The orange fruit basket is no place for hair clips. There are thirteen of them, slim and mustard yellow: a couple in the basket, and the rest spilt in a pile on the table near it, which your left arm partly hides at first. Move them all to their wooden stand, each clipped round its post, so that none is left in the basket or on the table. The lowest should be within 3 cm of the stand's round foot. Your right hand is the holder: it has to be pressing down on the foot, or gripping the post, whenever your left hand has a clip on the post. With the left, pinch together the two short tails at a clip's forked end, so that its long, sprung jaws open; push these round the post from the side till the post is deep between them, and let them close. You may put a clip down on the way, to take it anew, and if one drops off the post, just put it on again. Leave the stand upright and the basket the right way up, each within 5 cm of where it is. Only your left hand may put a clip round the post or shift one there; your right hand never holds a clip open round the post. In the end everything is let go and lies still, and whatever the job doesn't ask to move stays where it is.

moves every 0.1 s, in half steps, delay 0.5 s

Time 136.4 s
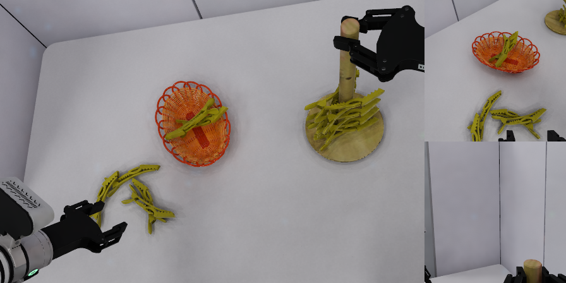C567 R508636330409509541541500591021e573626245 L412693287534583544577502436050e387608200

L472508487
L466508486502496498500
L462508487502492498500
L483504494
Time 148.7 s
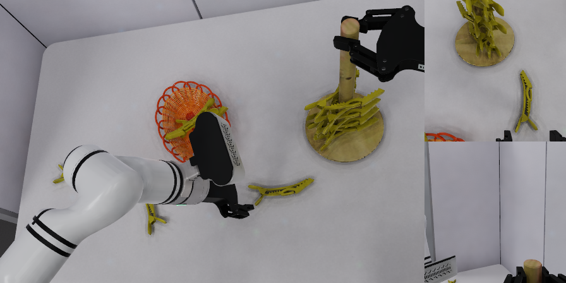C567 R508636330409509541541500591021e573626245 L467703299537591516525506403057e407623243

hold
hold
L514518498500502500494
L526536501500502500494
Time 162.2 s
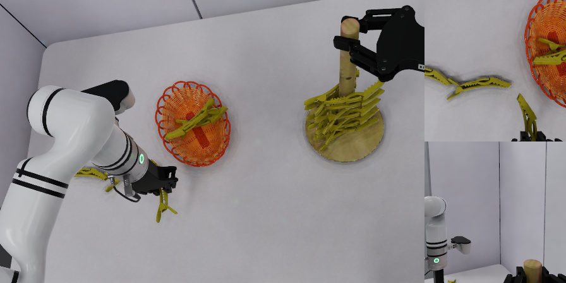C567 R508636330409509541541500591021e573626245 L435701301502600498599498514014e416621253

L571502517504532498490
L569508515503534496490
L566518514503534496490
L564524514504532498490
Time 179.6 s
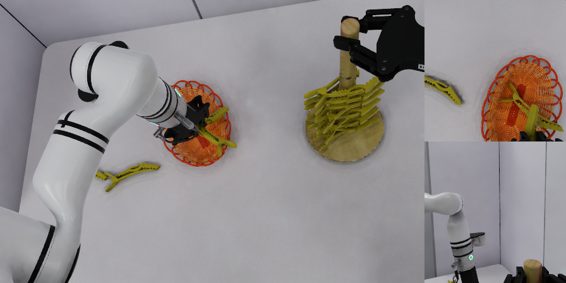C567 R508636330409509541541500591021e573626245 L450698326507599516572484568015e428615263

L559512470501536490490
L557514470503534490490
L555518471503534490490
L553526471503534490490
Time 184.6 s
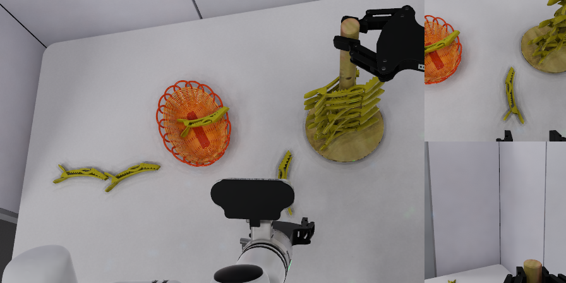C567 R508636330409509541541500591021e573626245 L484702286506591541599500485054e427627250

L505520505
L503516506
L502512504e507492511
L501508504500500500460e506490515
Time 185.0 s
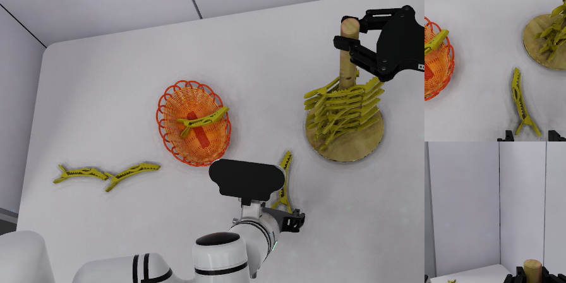C567 R508636330409509541541500591021e573626245 L482710292511592537597499475053e422623253

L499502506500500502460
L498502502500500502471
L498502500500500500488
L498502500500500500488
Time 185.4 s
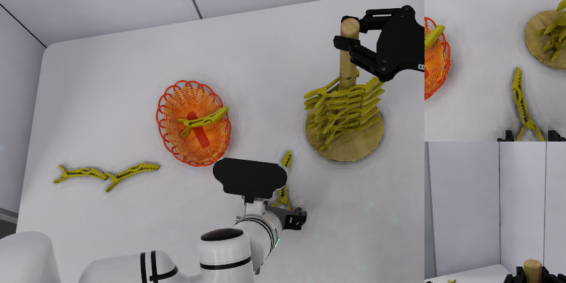C567 R508636330409509541541500591021e573626245 L483715293511592537597499475053e423624253

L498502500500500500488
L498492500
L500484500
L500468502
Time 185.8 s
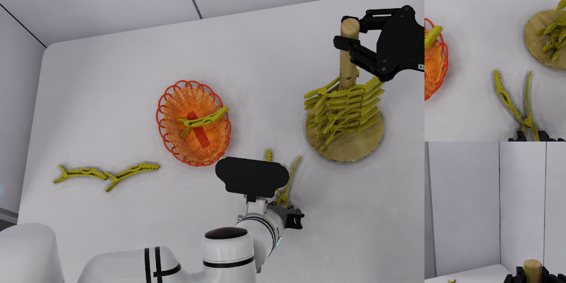C567 R508636330409509541541500591021e573626245 L483715294511592537597499475023e424622255

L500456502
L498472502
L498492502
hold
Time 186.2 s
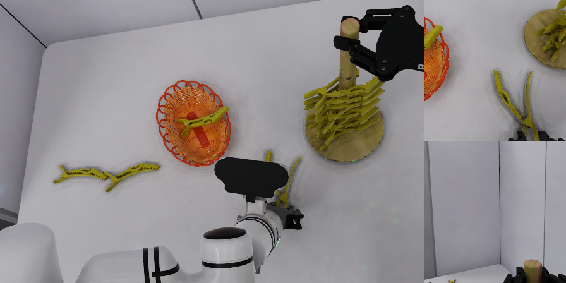C567 R508636330409509541541500591021e573626245 L483715294511592537597499475023e424622255

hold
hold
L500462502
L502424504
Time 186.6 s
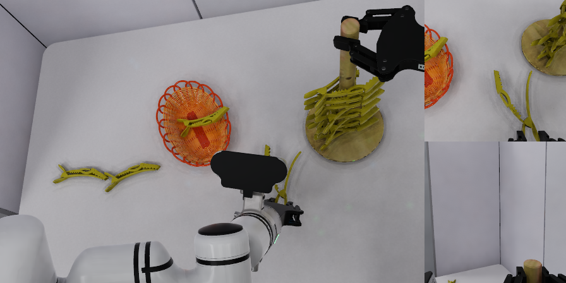C567 R508636330409509541541500591021e573626245 L483708294511592537597499474023e423620257

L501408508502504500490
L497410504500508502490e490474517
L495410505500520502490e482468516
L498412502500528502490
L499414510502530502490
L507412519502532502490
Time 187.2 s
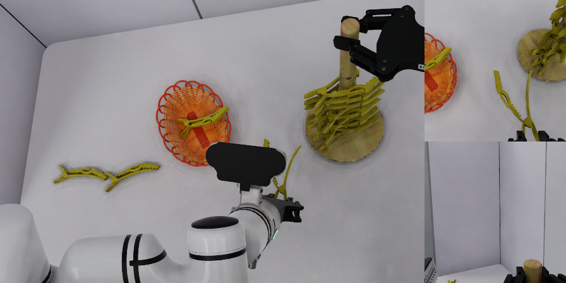C567 R508636330409509541541500591021e573626245 L483698294512592537597498474023e422616260

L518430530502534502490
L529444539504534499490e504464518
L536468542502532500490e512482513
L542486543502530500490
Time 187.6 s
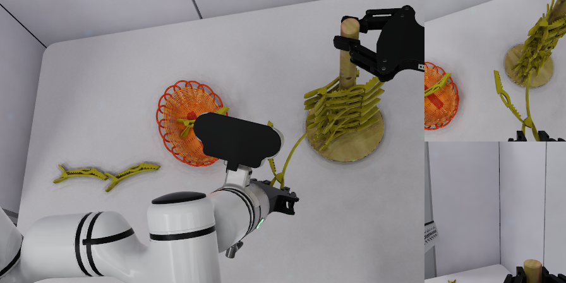C567 R508636330409509541541500591021e573626245 L484679294517592534591499459023e418608265

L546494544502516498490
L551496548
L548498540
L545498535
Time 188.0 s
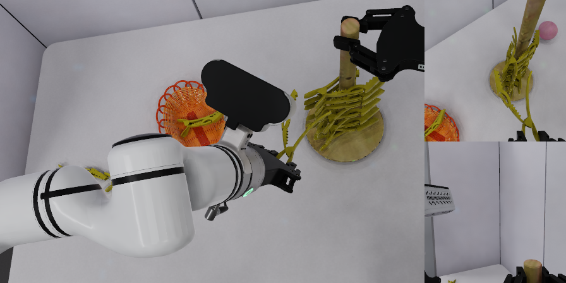C567 R508636330409509541541500591021e573626245 L488666301524592531577501436023e417598269

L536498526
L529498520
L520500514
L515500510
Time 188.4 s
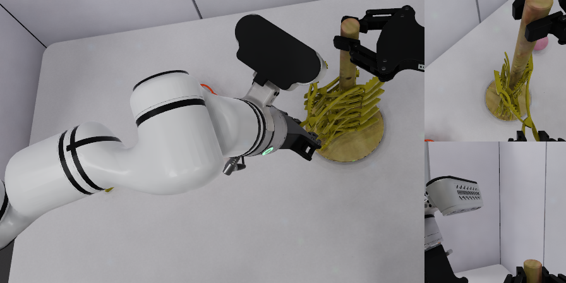C567 R508636330409509541541500591021e573626245 L497665311527592529571502429023e423596272

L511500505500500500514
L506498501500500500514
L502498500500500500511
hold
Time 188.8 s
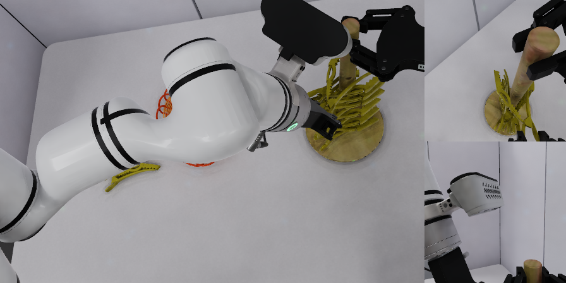C567 R508636330409509541541500591021e573626245 L503665316528592529570502429023e430595274

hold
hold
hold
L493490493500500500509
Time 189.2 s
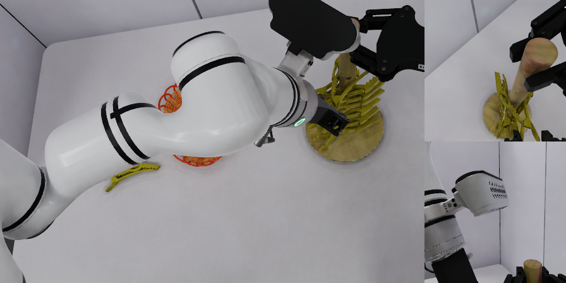C567 R508636330409509541541500591021e573626245 L504665317528592529570502429033e432594275

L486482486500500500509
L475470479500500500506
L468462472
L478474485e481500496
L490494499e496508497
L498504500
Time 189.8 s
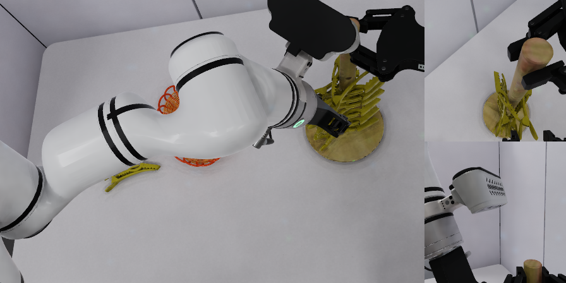C567 R508636330409509541541500591021e573626245 L504663316528591529570501429041e431594275

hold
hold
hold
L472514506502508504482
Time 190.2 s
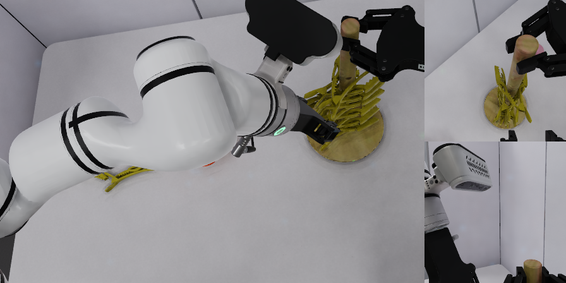C567 R508636330409509541541500591021e573626245 L500657312528591529571501429045e427592274

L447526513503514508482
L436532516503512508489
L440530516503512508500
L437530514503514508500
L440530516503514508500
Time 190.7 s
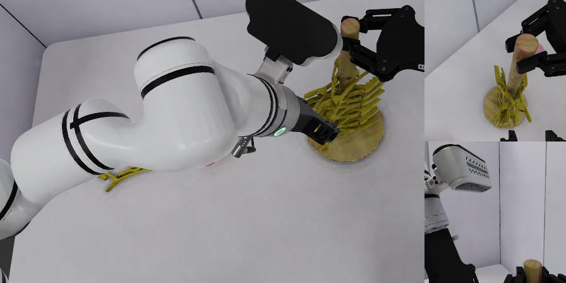C567 R508636330409509541541500591021e573626245 L499658312528591529569502428042e426593274

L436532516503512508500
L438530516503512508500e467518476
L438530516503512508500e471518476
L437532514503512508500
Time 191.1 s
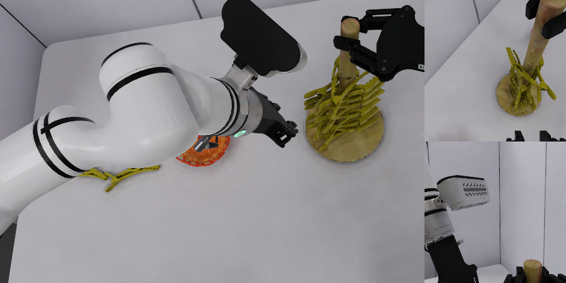C567 R508636330409509541541500591021e573626245 L487664315525592529560508420028e418595271

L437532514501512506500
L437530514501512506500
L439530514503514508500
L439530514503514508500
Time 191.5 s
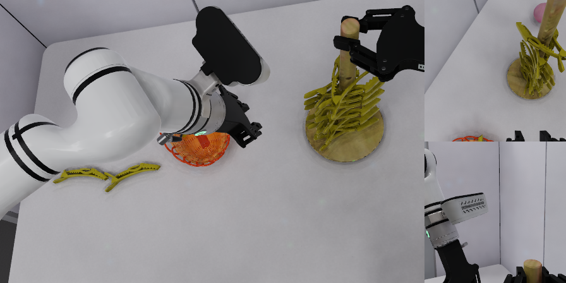C567 R508636330409509541541500591021e573626245 L476670318523593528551513415028e411597267

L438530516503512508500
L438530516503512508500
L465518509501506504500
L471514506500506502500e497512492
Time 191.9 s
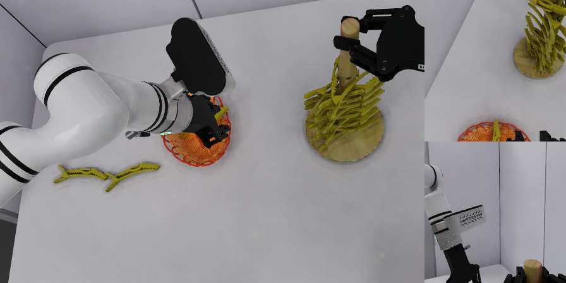C567 R508636330409509541541500591021e573626245 L462677321521594528538518409028e405599263

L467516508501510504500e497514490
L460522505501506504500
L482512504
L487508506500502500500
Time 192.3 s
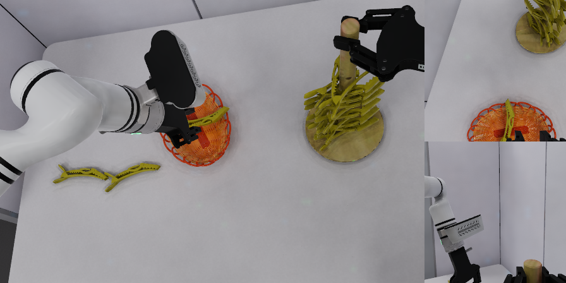C567 R508636330409509541541500591021e573626245 L450683324518594528528522406028e402599260

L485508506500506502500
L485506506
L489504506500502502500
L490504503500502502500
